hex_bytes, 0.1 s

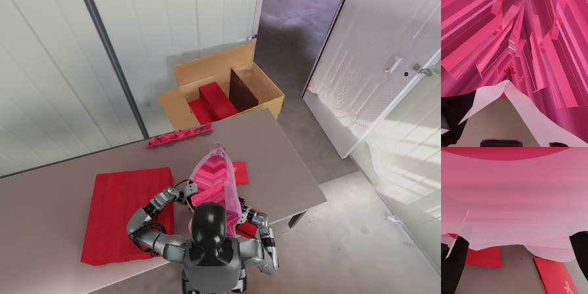R 59 1097 385, -88 14 46, 24 -70 68, 80. L -80 1080 397, 77 64 5, 23 -21 -95, 82. Camera 1171, 2 84 55, 100 -2 0

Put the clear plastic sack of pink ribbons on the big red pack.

85985E8277EB7DA87200288D7C07C37988A0868000
